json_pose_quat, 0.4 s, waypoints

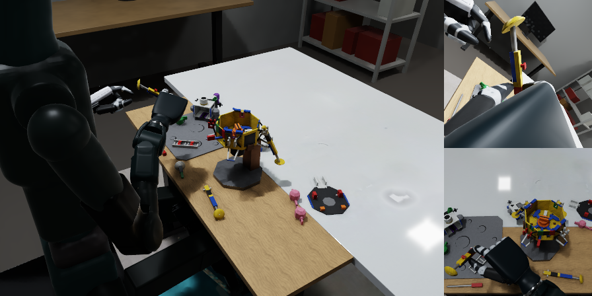R 331 160 219, 24 96 -14, 69 -7 72, 11, tips -31 66 212, -23 95 206, -28 67 143, -46 80 131, -69 90 130. L 261 241 204, 83 -53 16, 48 83 29, 24, tips 7 72 218, 2 116 214, 16 74 153, 34 84 140, 58 94 142. Camera -34 -789 747, 42 69 -58, 85 -52 -1
{"right": {"position": [0.331, 0.160, 0.219], "rotation": [0.168, -0.363, -0.660, -0.636], "gripper": 0.011, "thumb": [-0.031, 0.066, 0.212], "index": [-0.023, 0.095, 0.206], "middle": [-0.028, 0.067, 0.143], "ring": [-0.046, 0.080, 0.131], "little": [-0.069, 0.090, 0.130]}, "left": {"position": [0.261, 0.241, 0.204], "rotation": [0.753, 0.272, 0.590, -0.104], "gripper": 0.024, "thumb": [0.007, 0.072, 0.218], "index": [0.002, 0.116, 0.214], "middle": [0.016, 0.074, 0.153], "ring": [0.034, 0.084, 0.140], "little": [0.058, 0.094, 0.142]}}

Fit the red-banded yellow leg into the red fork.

{"right": {"position": [0.373, 0.079, 0.226], "rotation": [-0.050, -0.378, -0.679, -0.627], "gripper": 0.000, "index": [-0.023, 0.096, 0.206]}, "left": {"position": [0.261, 0.240, 0.204], "rotation": [0.754, 0.271, 0.590, -0.105], "gripper": 0.031, "thumb": [0.007, 0.073, 0.218]}}
